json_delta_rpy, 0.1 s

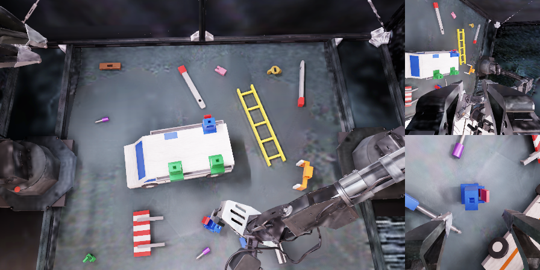R -150 -34 72, 0 53 -85, 43 77 48, 61. L 69 250 475, 26 -71 -66, 16 -64 75, 27. Camera -188 29 822, 34 -2 -94, -3 -100 1

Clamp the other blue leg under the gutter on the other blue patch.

{"right": {"position": {"x": 0.0, "y": 3.5, "z": -7.1}, "rotation": {"roll": 0.0, "pitch": -0.1, "yaw": -0.3}, "grip": 0.90}}
